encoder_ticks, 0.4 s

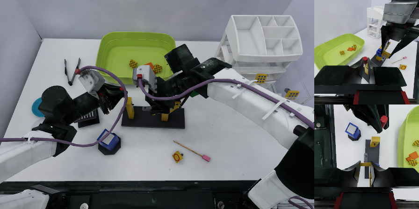R joints 36 101 83 -40 -37 -41, 292 4 164, 0 73 -68, 100 -3 -3, 34. L joints -17 78 27 49 36 0, 332 102 196, 60 -80 -2, -80 -60 0, 12. Camera -3 6 704, 49 -3 -87, -1 -100 3
2460,3200,2997,1588,1630,1580,34,1853,2930,2359,2609,2462,2051,12

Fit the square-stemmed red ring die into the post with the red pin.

2441,3242,2985,1740,1580,1612,0,1853,2930,2359,2609,2462,2051,0
